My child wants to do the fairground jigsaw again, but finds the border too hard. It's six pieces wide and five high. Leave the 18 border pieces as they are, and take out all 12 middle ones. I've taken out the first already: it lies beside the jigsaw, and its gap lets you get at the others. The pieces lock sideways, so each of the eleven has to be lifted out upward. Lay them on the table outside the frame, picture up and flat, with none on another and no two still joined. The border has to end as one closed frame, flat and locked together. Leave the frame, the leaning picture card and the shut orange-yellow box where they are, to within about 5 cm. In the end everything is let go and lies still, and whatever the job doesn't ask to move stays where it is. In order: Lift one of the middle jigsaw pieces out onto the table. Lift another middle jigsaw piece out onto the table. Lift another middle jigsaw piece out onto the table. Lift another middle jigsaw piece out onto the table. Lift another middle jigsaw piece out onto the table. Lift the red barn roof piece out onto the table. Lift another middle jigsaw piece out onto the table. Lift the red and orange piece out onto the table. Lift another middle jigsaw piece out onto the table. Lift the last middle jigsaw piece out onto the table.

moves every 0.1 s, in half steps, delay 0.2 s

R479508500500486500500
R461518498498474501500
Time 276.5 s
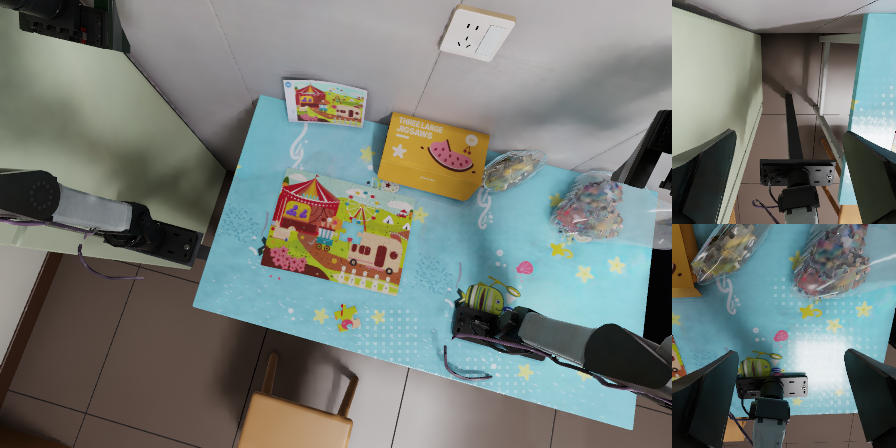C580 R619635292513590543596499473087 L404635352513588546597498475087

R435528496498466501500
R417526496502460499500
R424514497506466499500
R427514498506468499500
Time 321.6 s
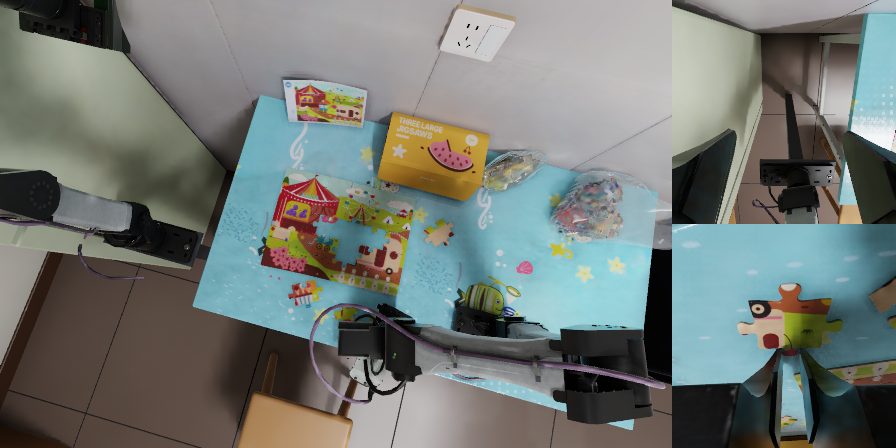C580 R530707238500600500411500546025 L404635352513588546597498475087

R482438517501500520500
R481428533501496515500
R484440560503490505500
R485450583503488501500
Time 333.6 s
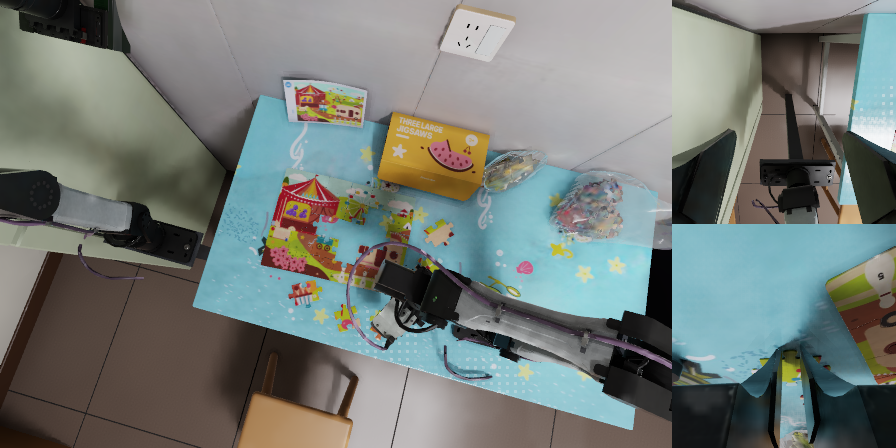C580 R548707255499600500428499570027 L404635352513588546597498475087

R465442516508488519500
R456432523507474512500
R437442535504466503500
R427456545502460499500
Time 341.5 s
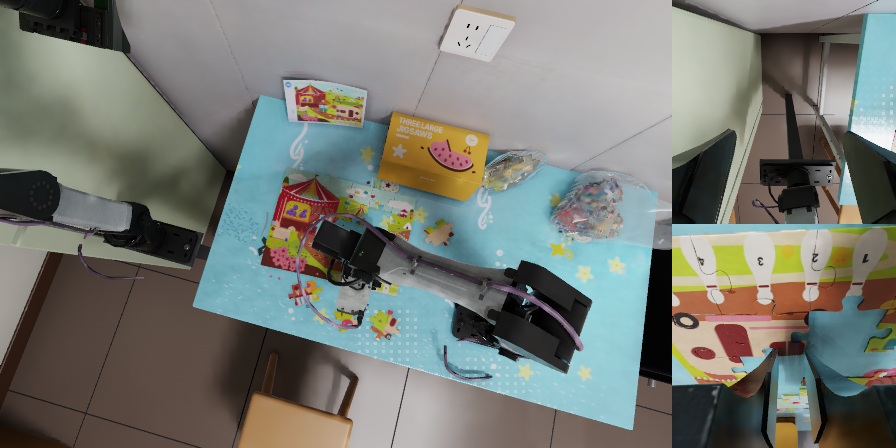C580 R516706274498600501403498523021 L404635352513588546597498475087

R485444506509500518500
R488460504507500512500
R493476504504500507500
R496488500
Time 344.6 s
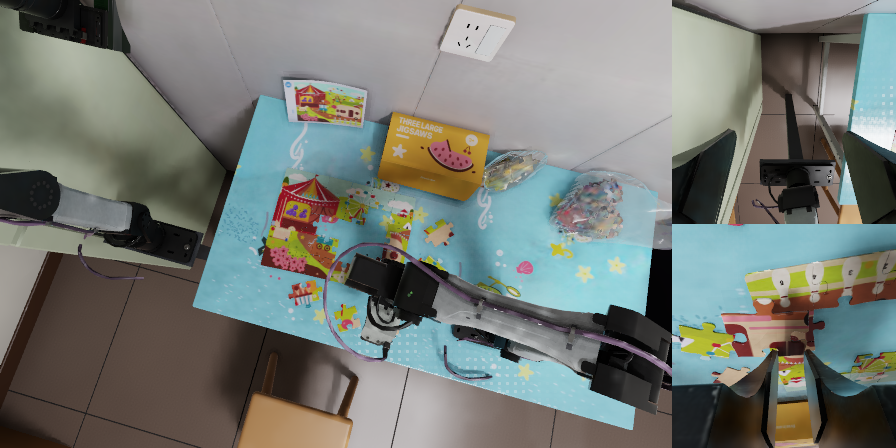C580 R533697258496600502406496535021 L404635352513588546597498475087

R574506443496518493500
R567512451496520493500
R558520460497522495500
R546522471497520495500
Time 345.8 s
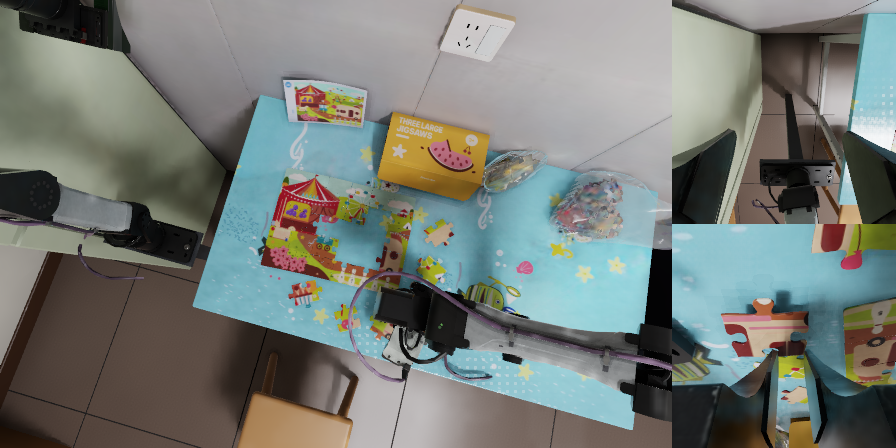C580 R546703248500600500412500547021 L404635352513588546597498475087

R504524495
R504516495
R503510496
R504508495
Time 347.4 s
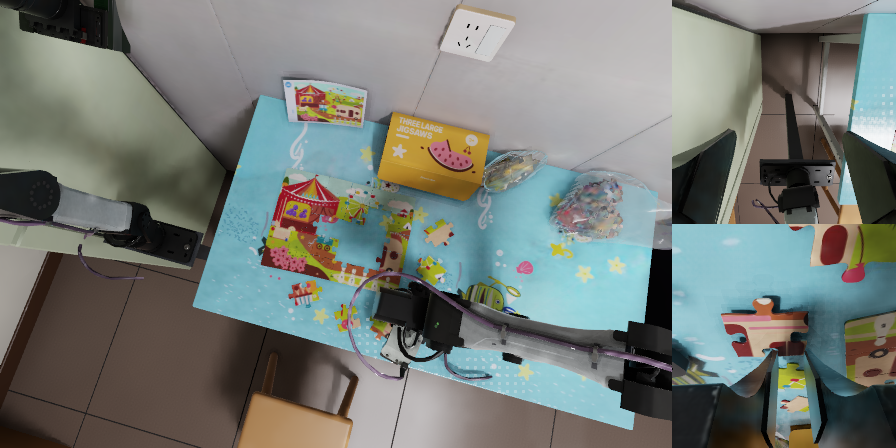C580 R545706248499600501412499547022 L404635352513588546597498475087

R495488498502502512500
R487472500506502524500
R469452514505498522506
R459440529505492513506
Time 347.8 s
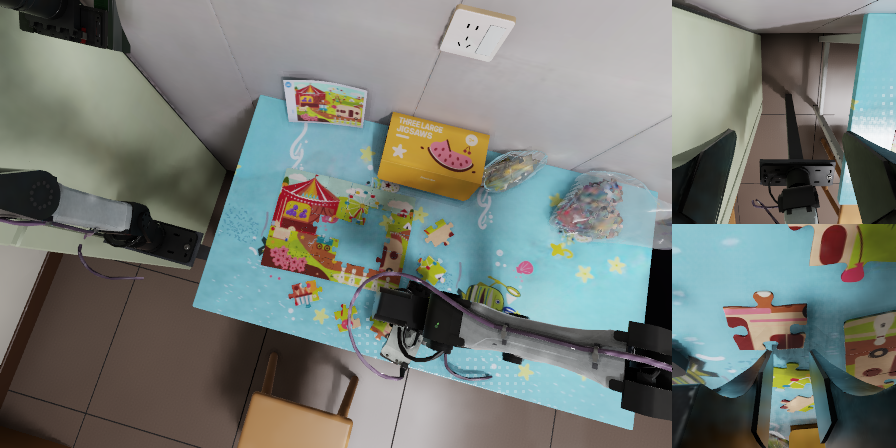C580 R544703248494600502412494547030 L404635352513588546597498475087

R445452545501490502505
R437466556501488497500
R443484555499486494500
R446494551499484494490
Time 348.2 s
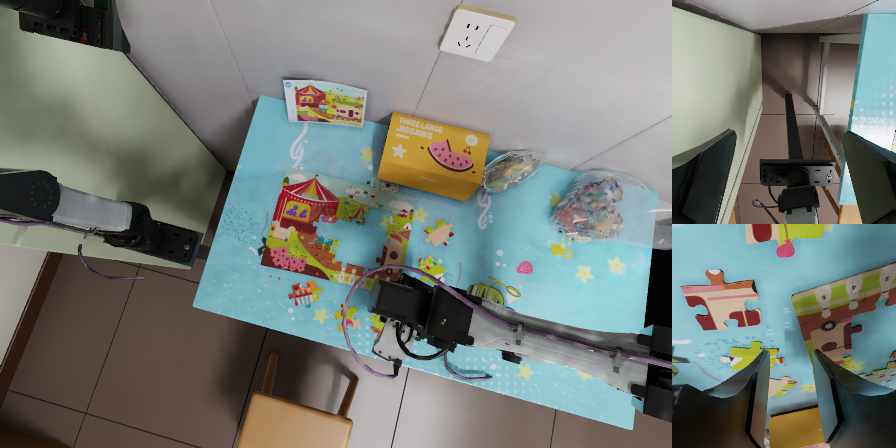C580 R535697255489599504412489546035 L404635352513588546597498475087

R442494553498484496490
R439494555498484496493
R459494538498488496500
R458496536498488496500
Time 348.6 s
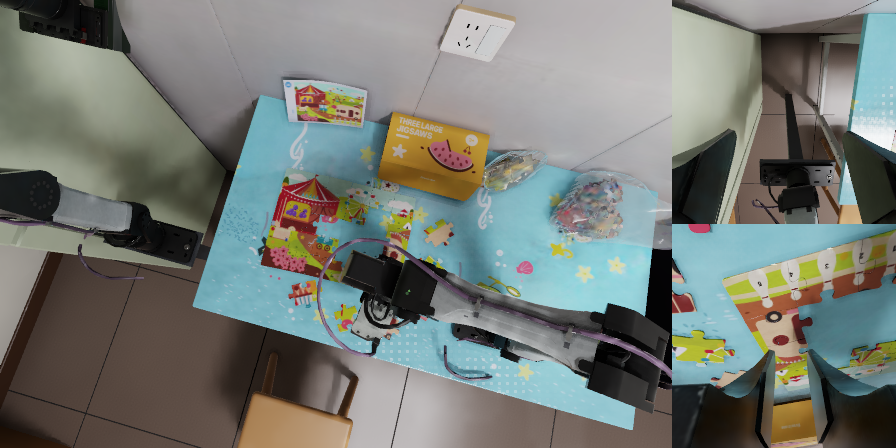C580 R525697264492600504409491541026 L404635352513588546597498475087

R455496539498488496500
R442496553498488496500
R460498539498490496500
R462498536497488495500
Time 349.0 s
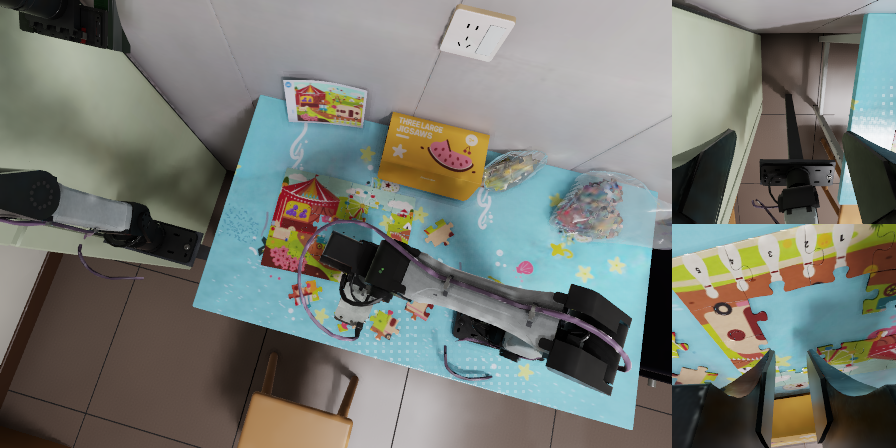C580 R514697273492600504407491537026 L404635352513588546597498475087

R460498539496488493500
R446498551497488495500
R465500537497492495500
R472502533496490493500
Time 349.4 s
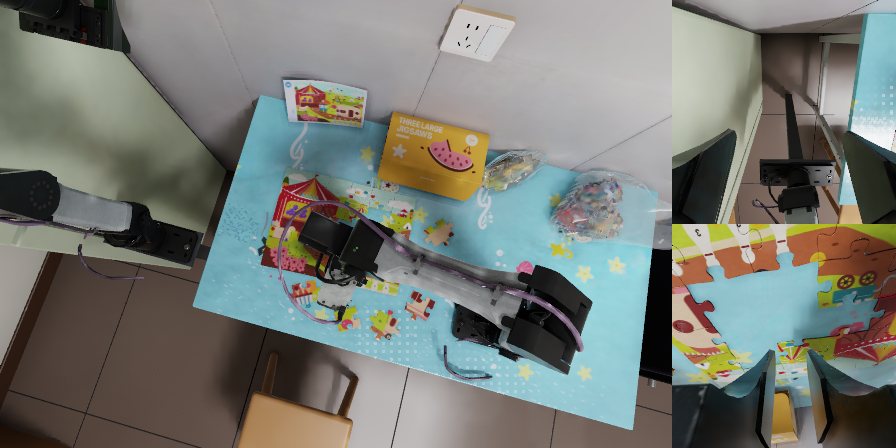C580 R506696279493600504406492533026 L404635352513588546597498475087

R475504529495488491500
R469504535496488493500
R484506525496492493500
R492512515495490491500
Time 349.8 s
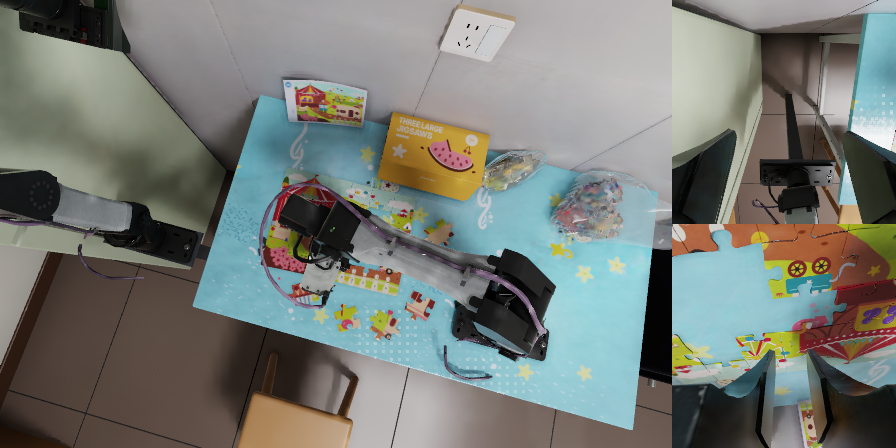C580 R498697286493600504405492529026 L404635352513588546597498475087

R493514513497490490500
R493516513498490492500
R500520509498494492500
R509520504497496495500
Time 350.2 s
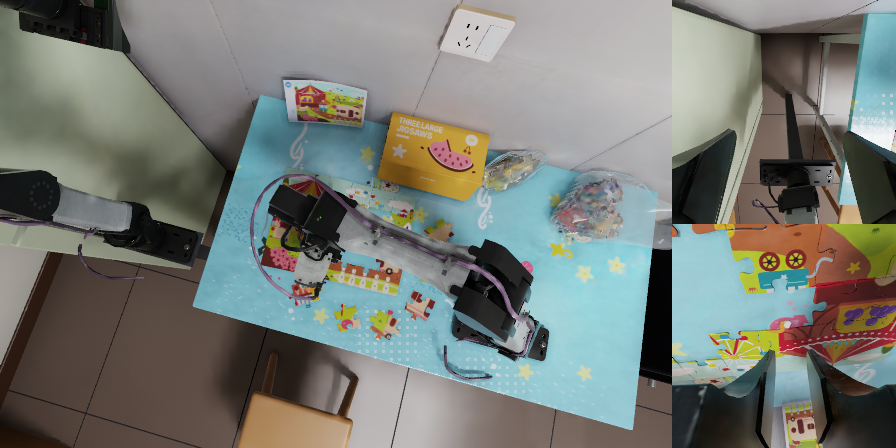C580 R495699288495600503403494525026 L404635352513588546597498475087

R509520504
R509522504
R509526504
R508530503
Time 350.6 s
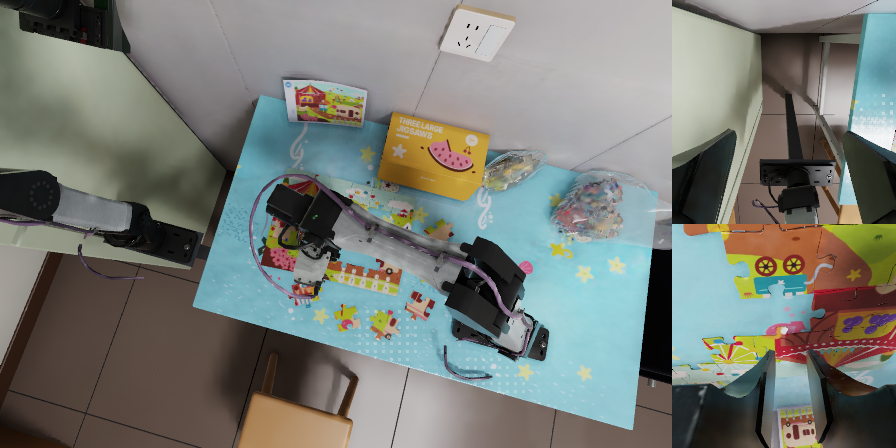C580 R495700288495600503403495524026 L404635352513588546597498475087

R508530503
R508526503
R508522503
R508520503
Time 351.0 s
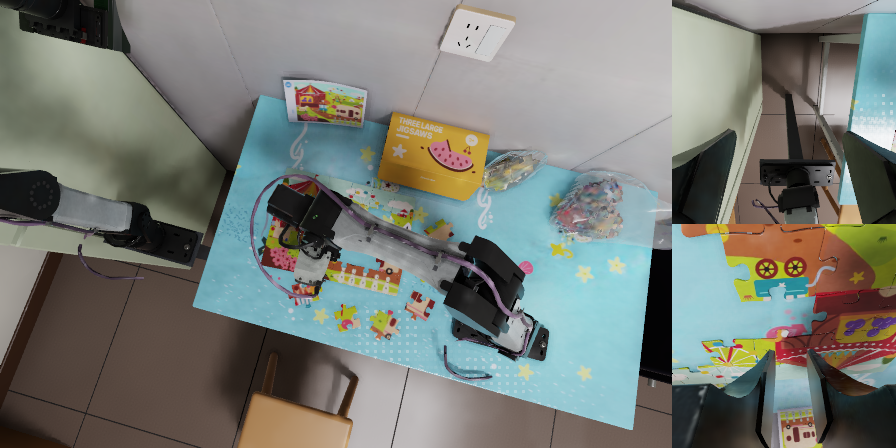C580 R495701288495600503403495524026 L404635352513588546597498475087

R510520502
R510520502
R510520502
R508518503
R508518503
R508516503
R507514501
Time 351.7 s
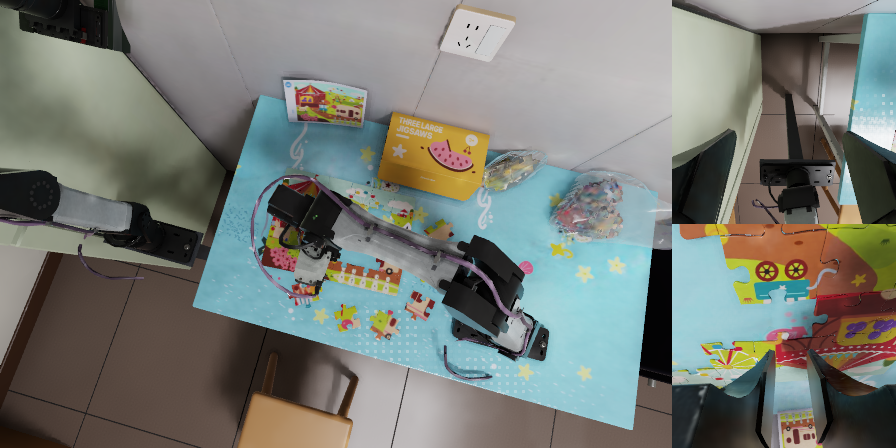C580 R496702288496600503403495524026 L404635352513588546597498475087

R505512502
R505512502
R505512502
R505512502
R505512502
R505512502
R505512502
R505510502
R504508500
hold
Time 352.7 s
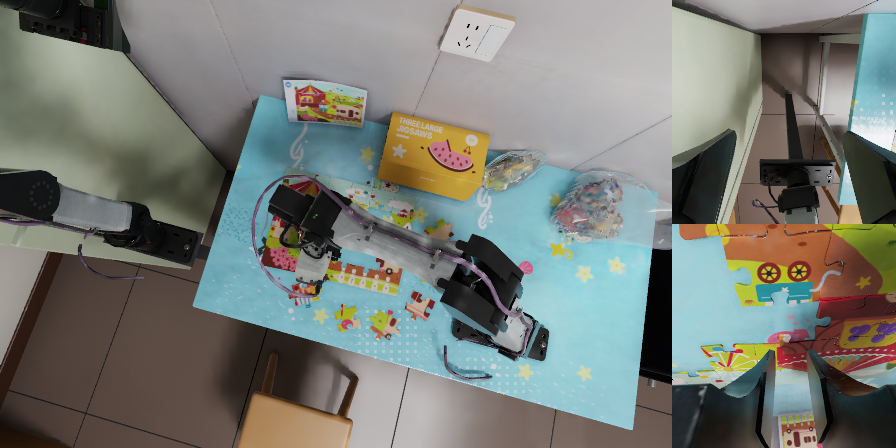C580 R496703288497600502403496524026 L404635352513588546597498475087

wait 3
R502506499499500498500
R503512501
R504516500498500496500
R504518500497500495500
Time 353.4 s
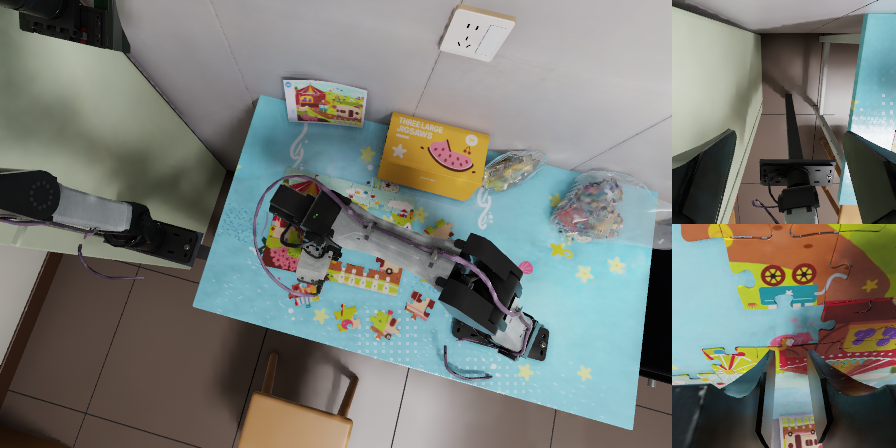C580 R497704288497600502403497524026 L404635352513588546597498475087

R504518498497500495500
R504512498
R502504499
R500502500
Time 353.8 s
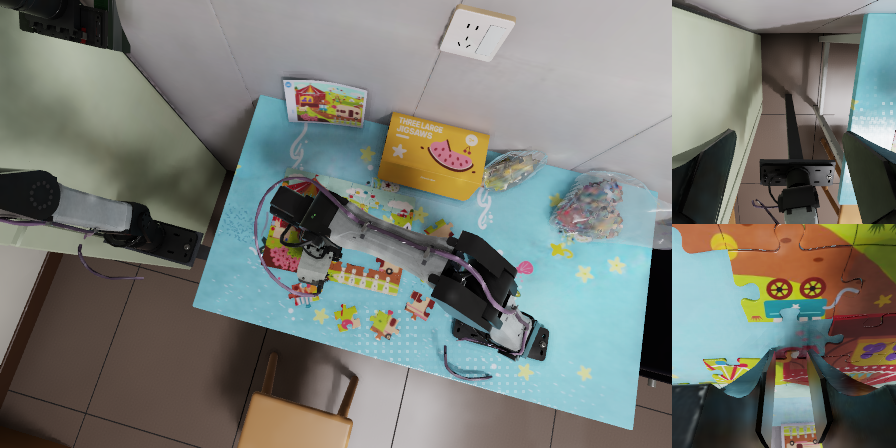C580 R497707288500600501403500524026 L404635352513588546597498475087

hold
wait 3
R500498500500500500482
R500496500500500500482
R498490501501500502490
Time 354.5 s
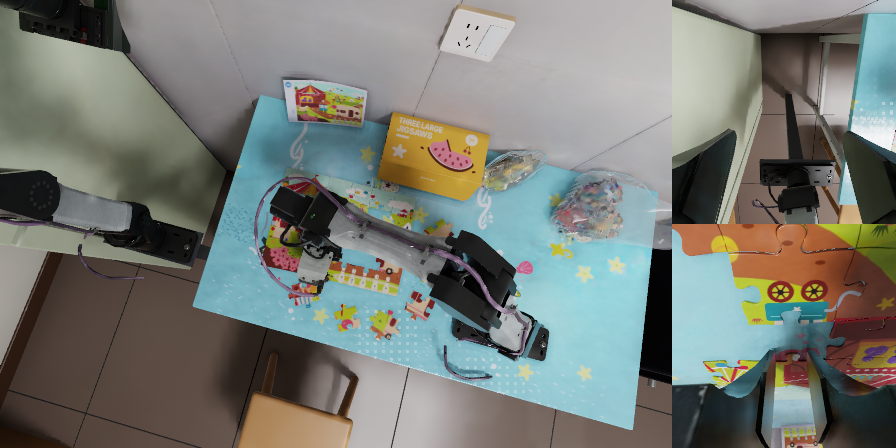C580 R497707288500600501403499524018 L404635352513588546597498475087

R498486501
R496476502502500504500
R495468503503500505500
R493458504505500509500
R491450505506500511500
R490440507507500512500
R490432507507500514500
R489424508508500516500
R488418507509500518500
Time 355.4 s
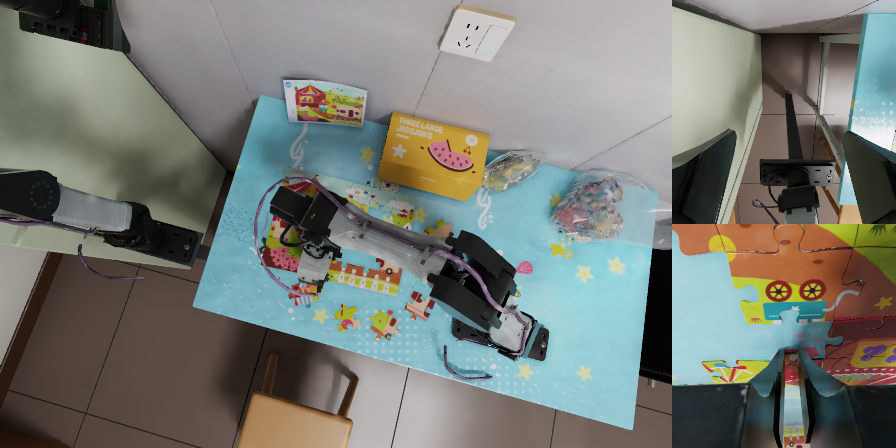C580 R497706288498600501403498524010 L404635352513588546597498475087

R491438505507500514500
R495456503505500509500
R496472502
R498480501502500504500
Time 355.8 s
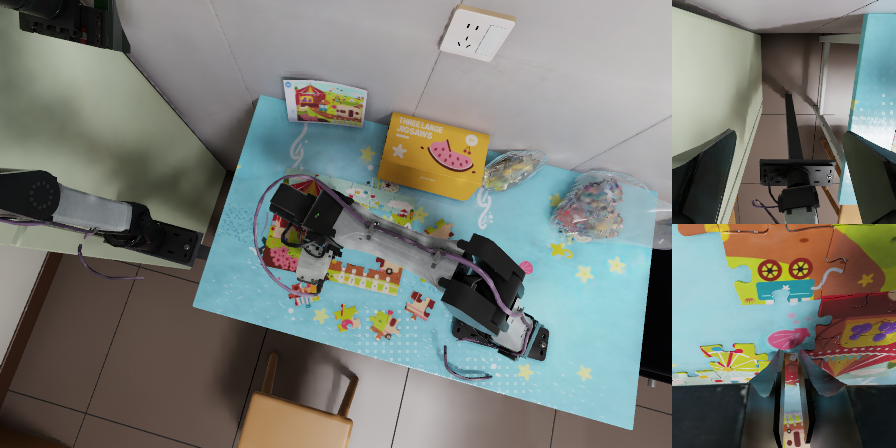C580 R496702289495600503403495524010 L404635352513588546597498475087

R500486500
R500490500500500500500
R500494500
R498492501
R498492501
R498492501
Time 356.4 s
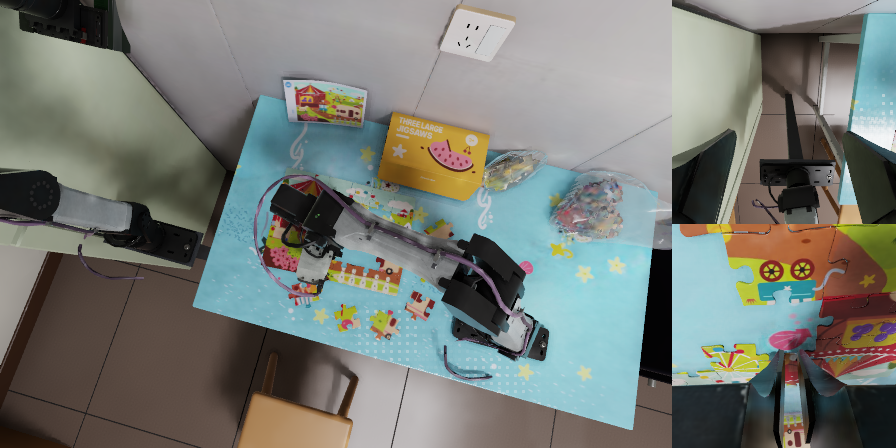C580 R496703289496600503403495524010 L404635352513588546597498475087

R498492501
R498492501
R498492501
R498492501
R498492501
R498492501
R498492501
R498492501
R498492501
R498492501
R520476494500516500500
R541462487499532498500
R570460479499540498500
R593460471499546498500
R600462470500544500500
R592468474502544504500
R591478475502542504500
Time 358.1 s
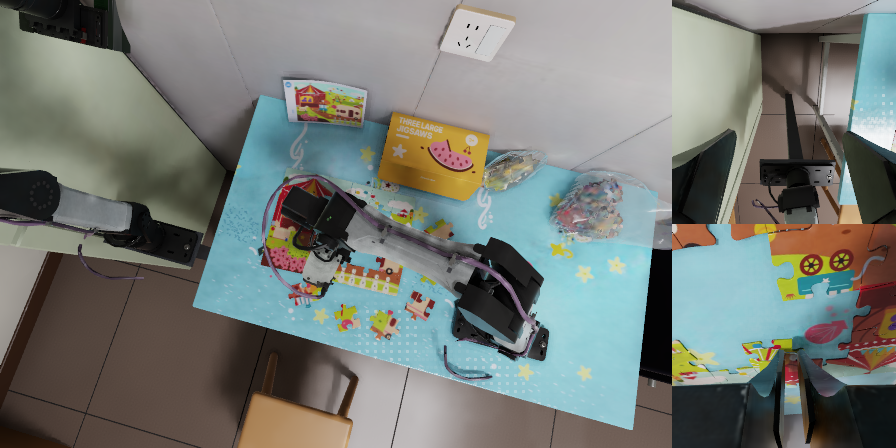C580 R510700284499600501409499542010 L404635352513588546597498475087

R589482476503542505500
R556482486506532506500
R553482488506532508500
R558486485506534508500
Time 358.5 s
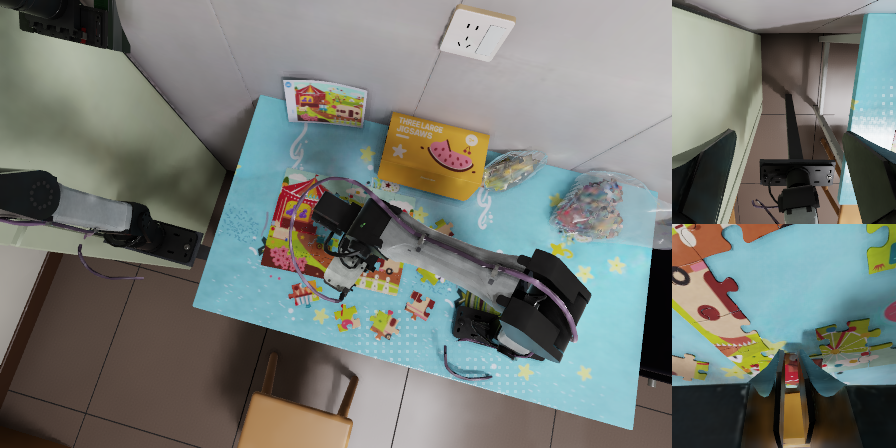C580 R523699280502600500417502555010 L404635352513588546597498475087

R581490478505540504500
R559486487506532506500
R554486487506532506500
R562488485506534506500
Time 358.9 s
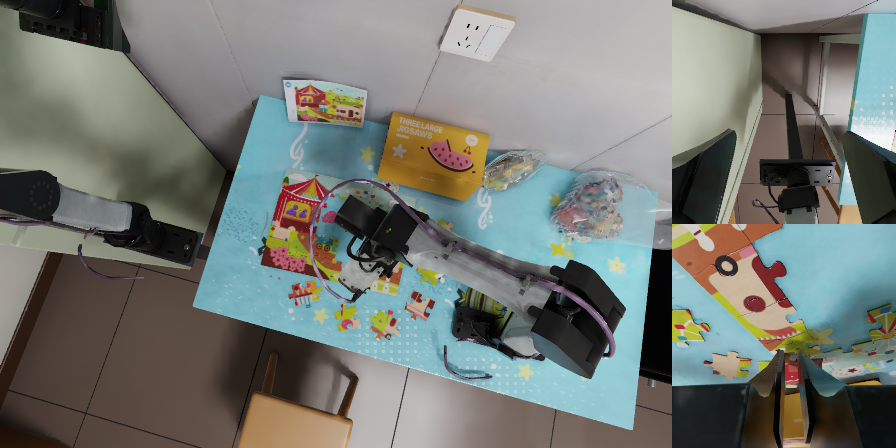C580 R533698277501600500426501567010 L404635352513588546597498475087

R583492477505538504500
R560490482505530504500
R559490483506530506500
R564494480505532504500
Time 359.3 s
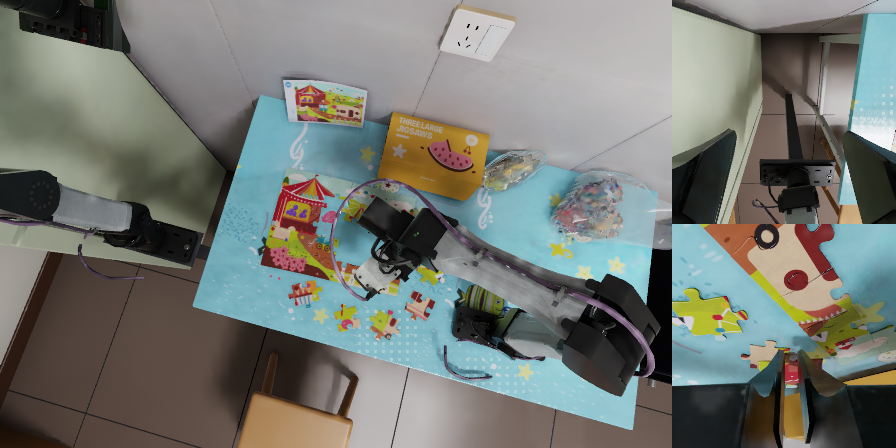C580 R544697275501600500436501577010 L404635352513588546597498475087

R585496473502536504500
R560494482504528503500
R561496479501530502500
R568504471500534500500
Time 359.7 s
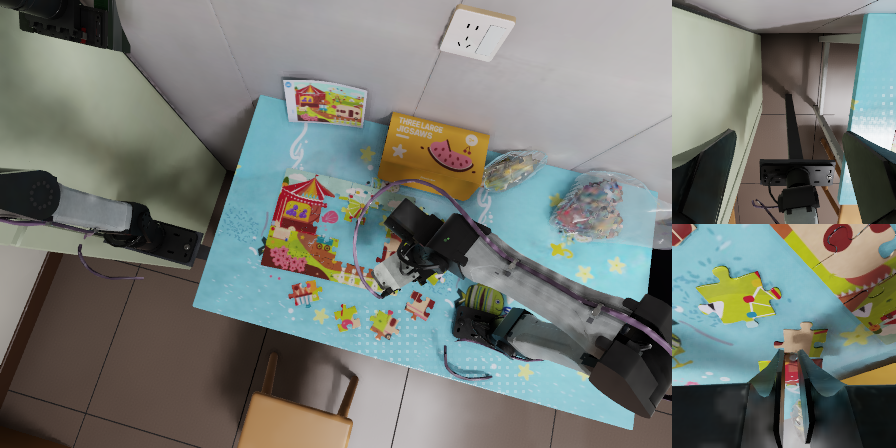C580 R554696273499600501448499585010 L404635352513588546597498475087

R580506467497536499500
R569512468498540501500
R552520475498540501500
R537522476497534499500
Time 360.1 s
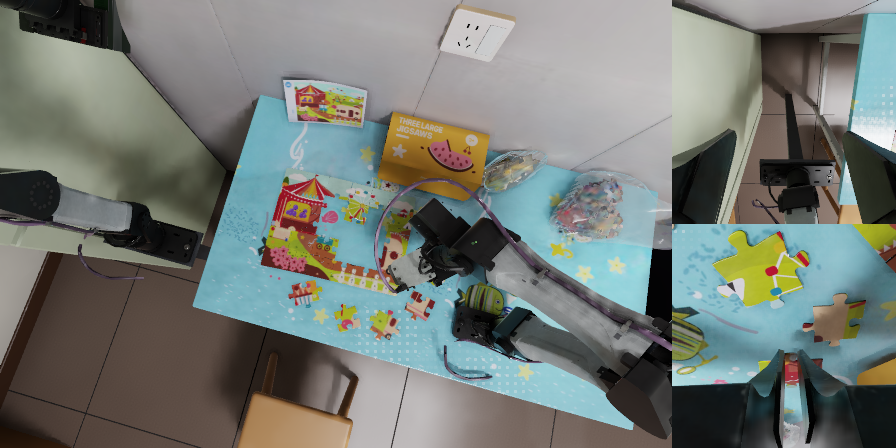C580 R564698270500600501463499593010 L404635352513588546597498475087

R519524485500522500500
R504524495504514503500
R499526498505510504500
R499524498505508504500
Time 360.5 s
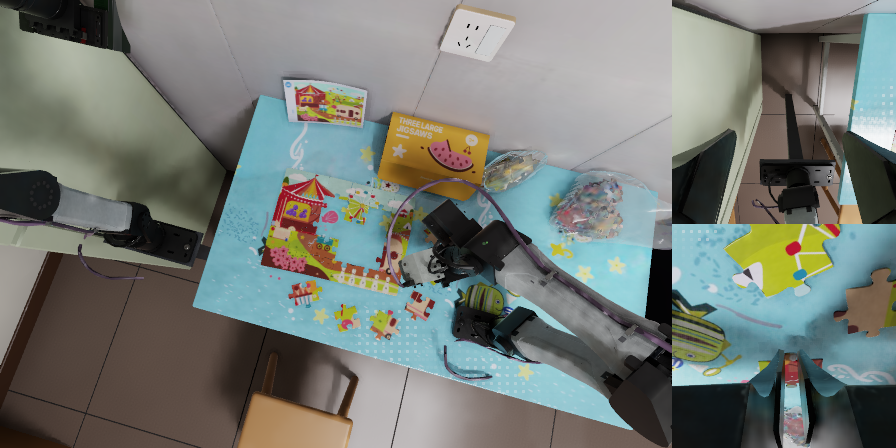C580 R568700268502600499471502596010 L404635352513588546597498475087

R500524500504508503500
R500524500504506503500
R500526500501506502500
R501526497501506502500
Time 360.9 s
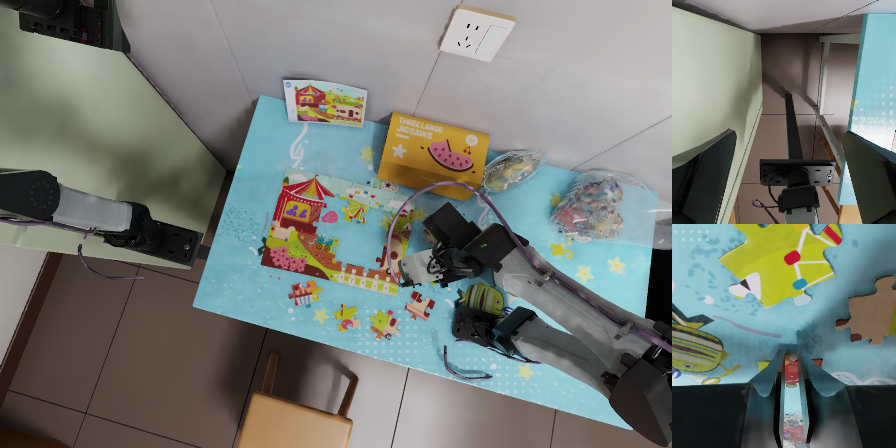C580 R568704268501600500471501596010 L404635352513588546597498475087

R499522498501506502500
R501516497504506503500
R501512497504506503500
R501508497503506501500
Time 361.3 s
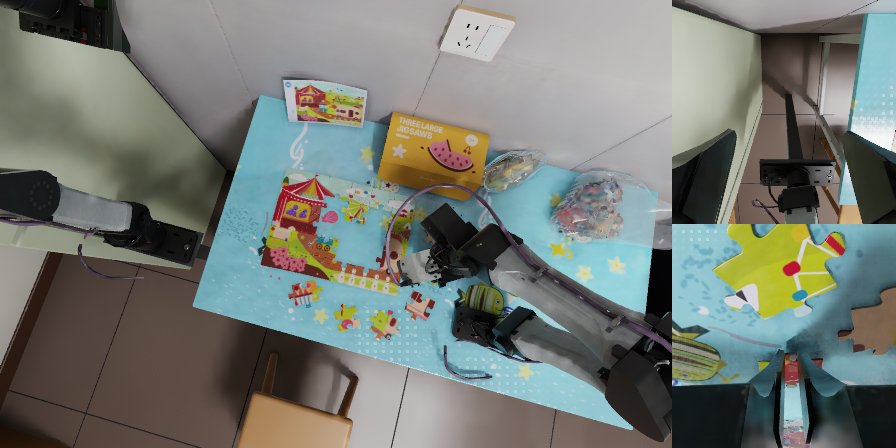C580 R568706268501600500472501596010 L404635352513588546597498475087

R501506497501506502500
R501506497
R500506496
R501506497
R501506497
R501506497
R501506497
R501506497
R503506496
R503504496
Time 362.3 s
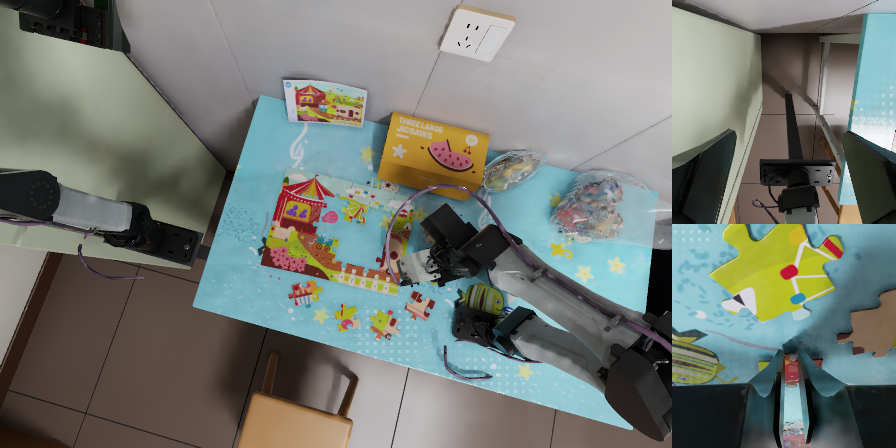C580 R568706268500600500473500596010 L404635352513588546597498475087

hold
hold
hold
R499498498503500501516
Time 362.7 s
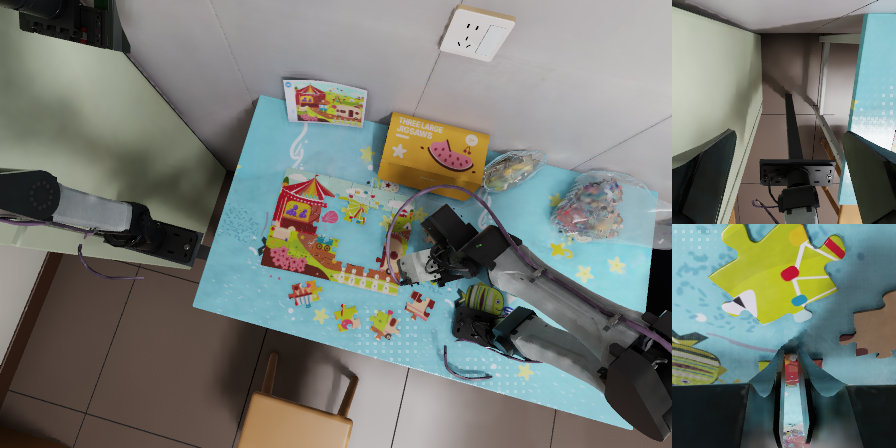C580 R568707268501600500474500597010 L404635352513588546597498475087

R498496501504500503516
R491480509512500510512
R484462517521500518500
R467442524519506515500
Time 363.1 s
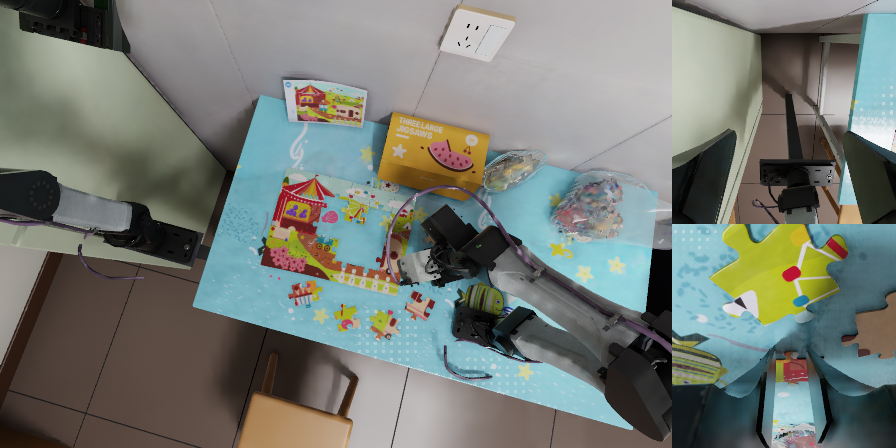C580 R568706268499600502474498597026 L404635352513588546597498475087

R455432526512514510500
R434446530501518502500
R420458533498518501500
R431476523495516498500
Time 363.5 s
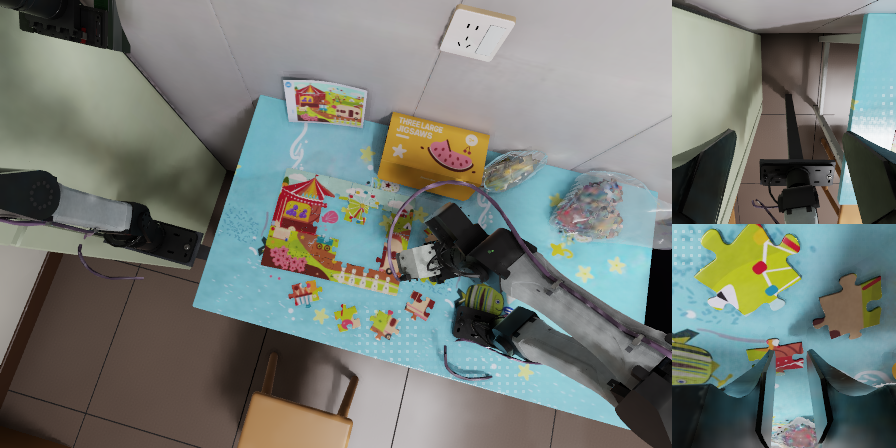C580 R560698273492599509481490598026 L404635352513588546597498475087

R432486522496516497500
R427486525496516497500
R420486529496516497500
R417488530499516498500
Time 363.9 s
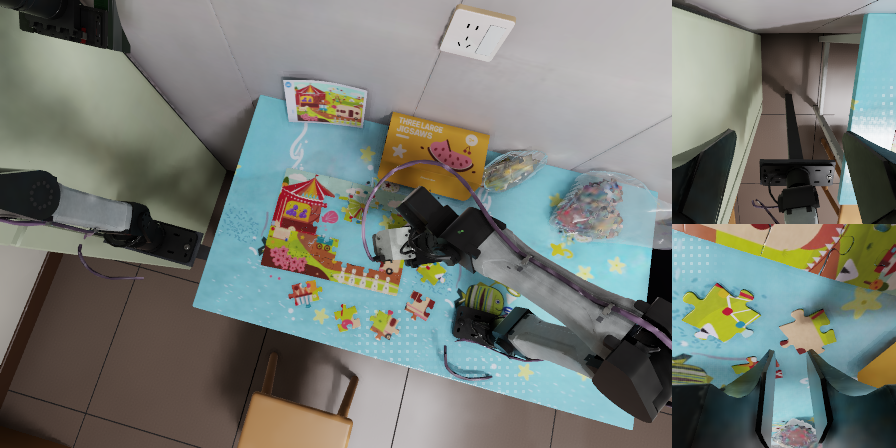C580 R550697277494600507487493599026 L404635352513588546597498475087

R417488530499518498500
R418488529498516496500
R418488529498516496500
R420490529497516495500
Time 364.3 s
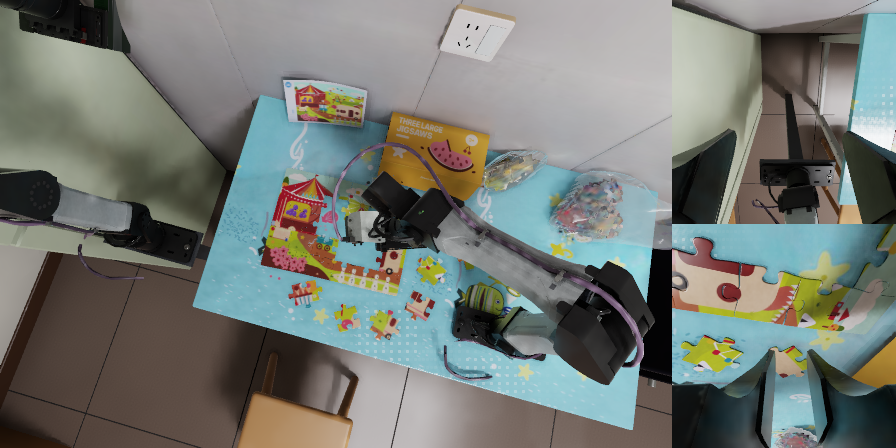C580 R536697284494600506496494600026 L404635352513588546597498475087

R424490524497516495500
R426492523497516495500
R427492520494518494500
R439492514494516494500
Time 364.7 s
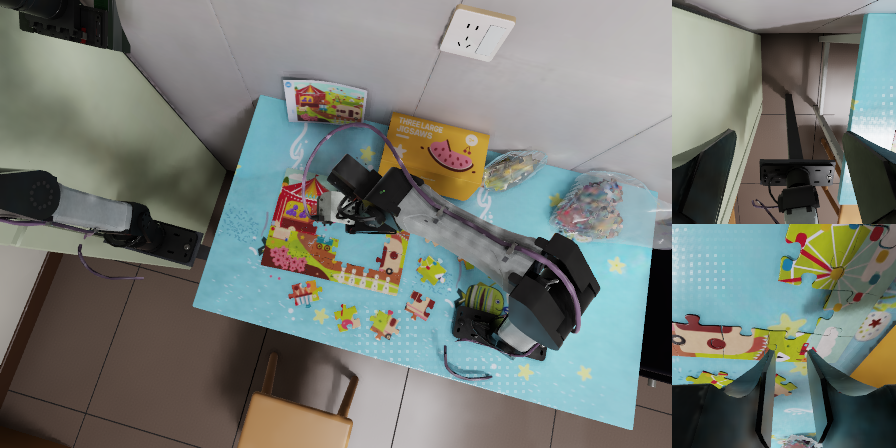C580 R521697291493600506505494600026 L404635352513588546597498475087

R439494514494516494500
R442496510494516492500
R453496505494512492500
R459500499494514492500
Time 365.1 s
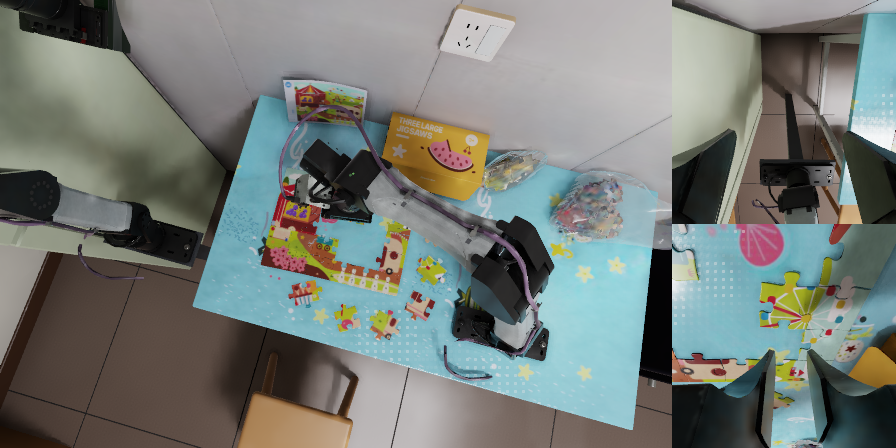C580 R511697296493600506514495599026 L404635352513588546597498475087

R469500494491514491500
R470500495494512492500
R476510492493514495500
R484516486492514493500
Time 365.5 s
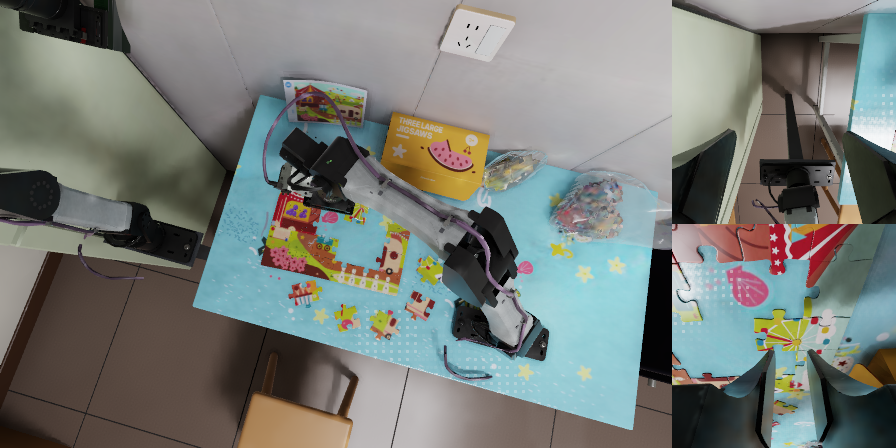C580 R504697299494600505521496598026 L404635352513588546597498475087

R487514484493510495500
R490516485495506496500
R496514484495502496500
R494518485
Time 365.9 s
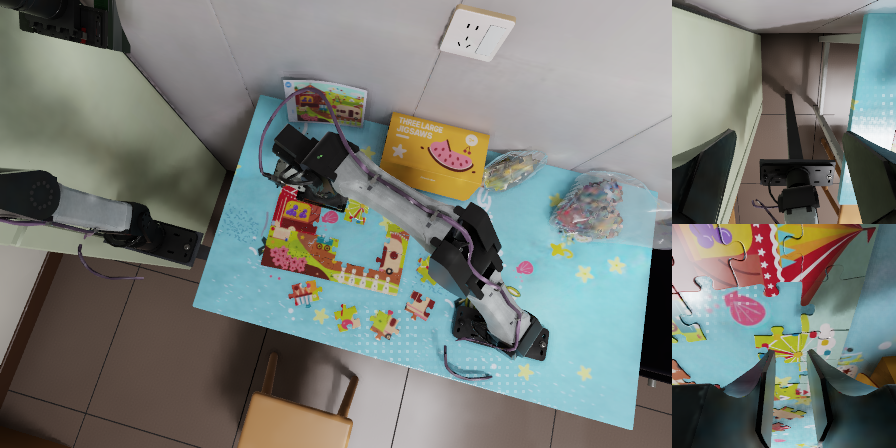C580 R503699300495600504528498596026 L404635352513588546597498475087

R494524485
R495530487497498495500
R495532487497496495500
R493530488
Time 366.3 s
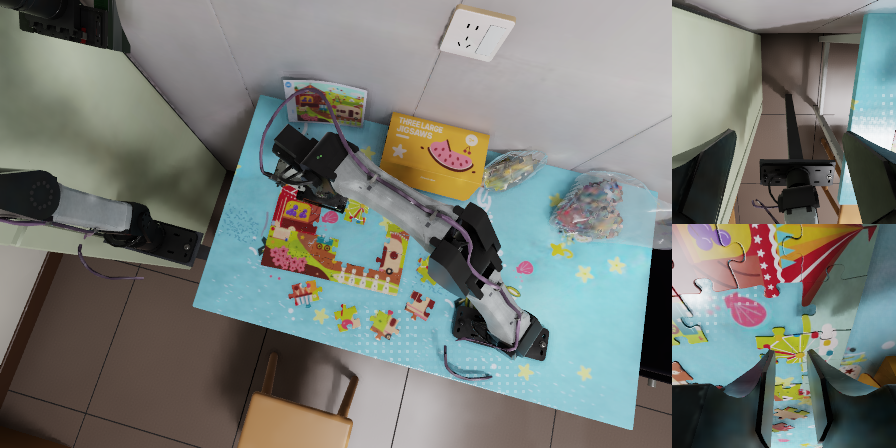C580 R503700299496600503529498596026 L404635352513588546597498475087

R492524489
R492520489
R492518489
R492518489
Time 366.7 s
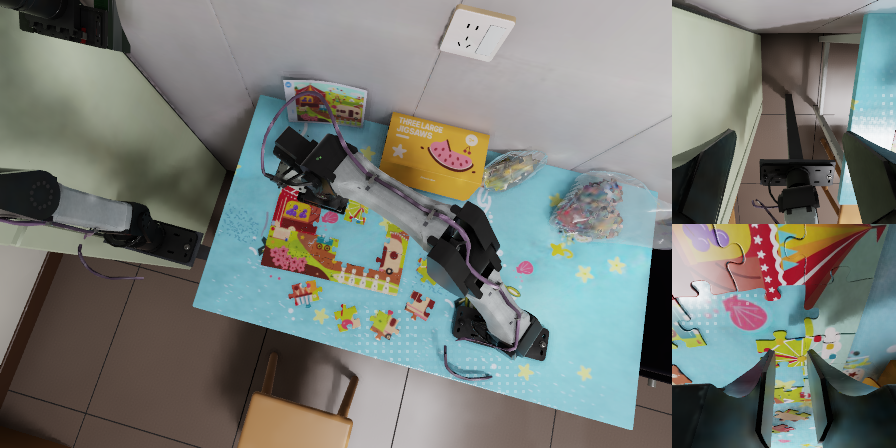C580 R503701299496600503529498596026 L404635352513588546597498475087

R492518489
R492518489
R492518489
R491518487
R491516487
R492516489
R492516489
R492516489
R491522487
R492528484495496496500
R493526486495496496500
R494520489
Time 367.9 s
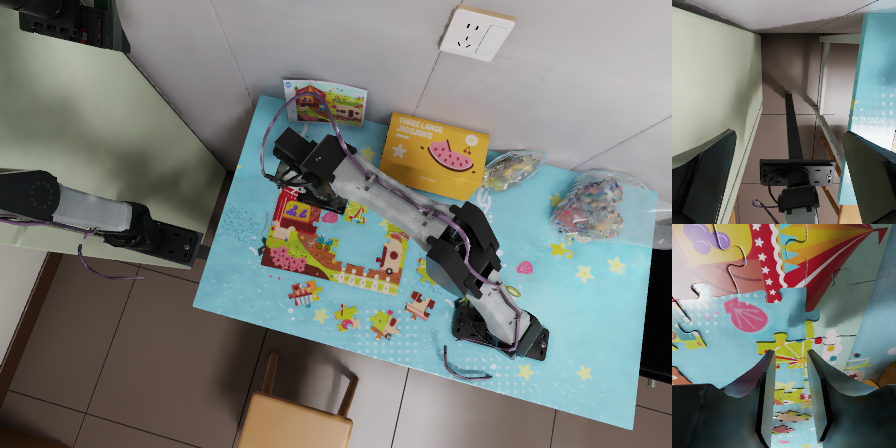C580 R503702299497600503529498596026 L404635352513588546597498475087

R494512492
R494508494
R494506494
R494506494
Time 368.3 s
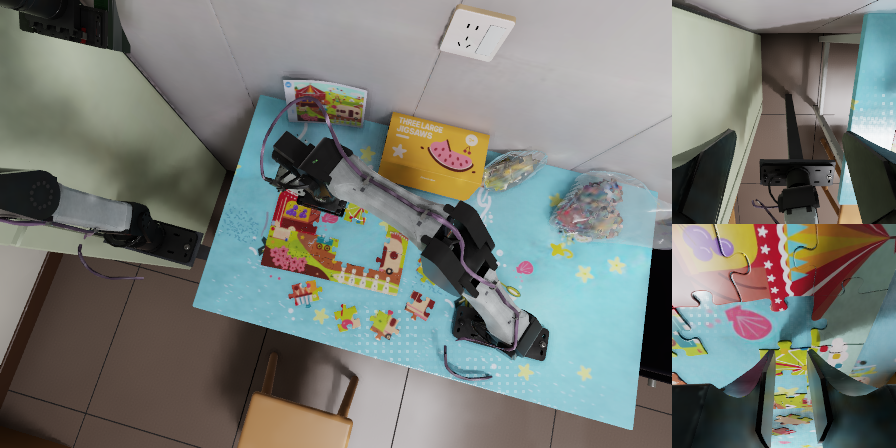C580 R503704298498600502528499596026 L404635352513588546597498475087

R494506494
R494506494
R494506494
R494506494
R495506496
R496502497
hold
R498496501
R498496501
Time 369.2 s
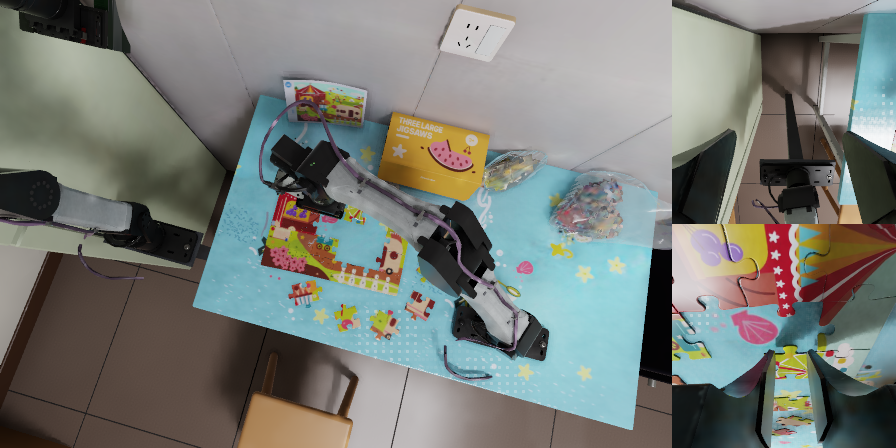C580 R502705297499600501527499596026 L404635352513588546597498475087

R498498501
R498498501
R498498501
R499498503
R498498501
R498496501
R498502501
R500508500499500498500
R500512500
R502514499
R500510500
R500506500
R502506499
R504506498
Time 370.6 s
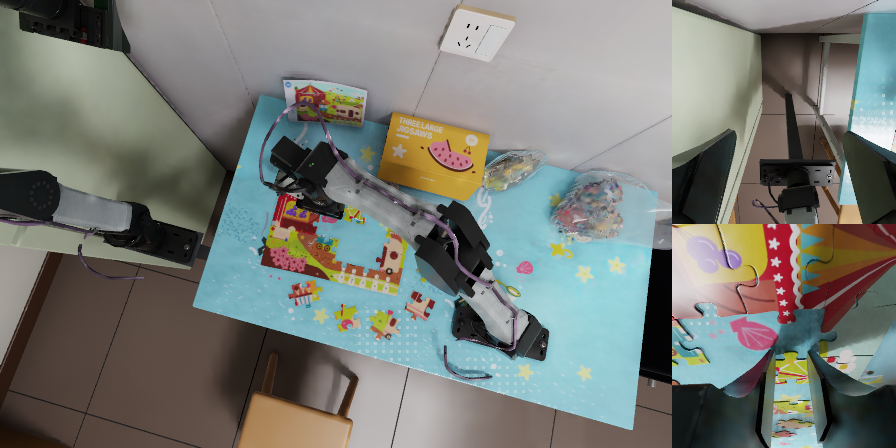C580 R502707297499600501527499596026 L404635352513588546597498475087

R504504498
R504502498
R504502498
R504502498
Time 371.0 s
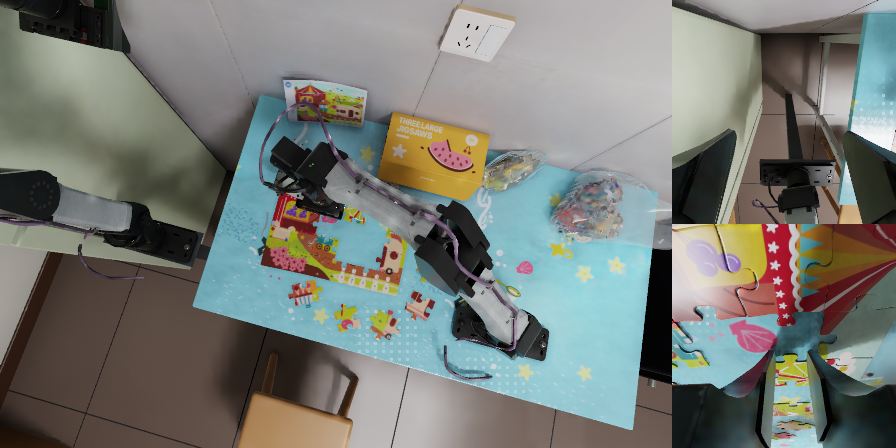C580 R502707297499600501527499596026 L404635352513588546597498475087

R504502498
R504502498
R504502498
R504502498
R504502498
R504502498
R504502498
R502500499499500498482
R500496500500500500482
R498490501501500502489
R496486502502500504500
R495476503503500505500
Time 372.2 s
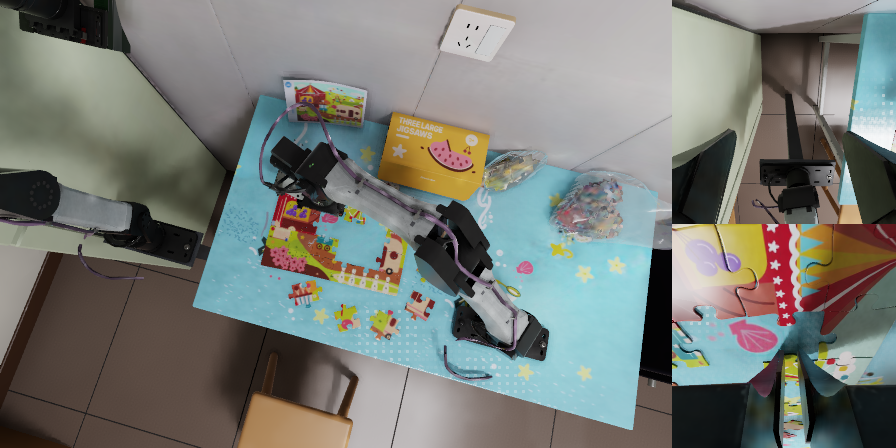C580 R502707297499600501527499596010 L404635352513588546597498475087

R493468504504500507500
R492458506507500510500
R490450507508500511500
R489440508509500513500
R487432509510500515500
R485422510511500517500
R485418510512500519500
